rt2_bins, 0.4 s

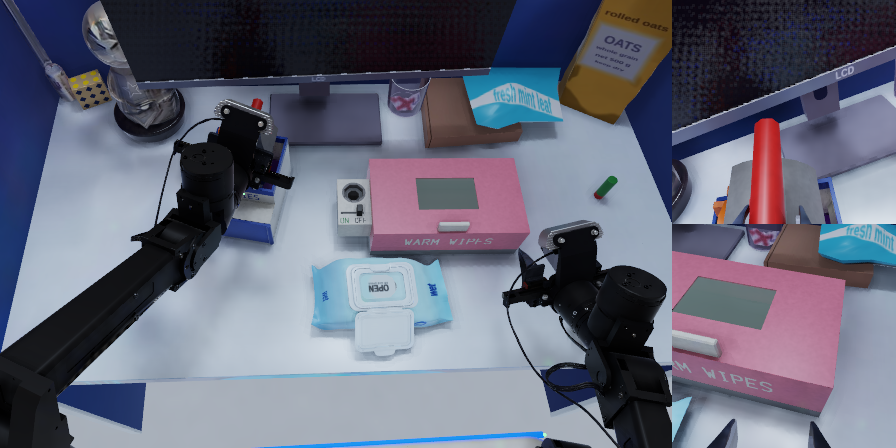R 307 -310 157, 87 15 -47, 17 -99 -1, 35. L 493 109 220, 93 -22 -30, -29 -93 -22, 22. Camera 7 20 851, 46 -5 -89, -6 -100 2

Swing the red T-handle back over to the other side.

0 128 128 128 128 128 128 153 122 101 112 182 118 110 191
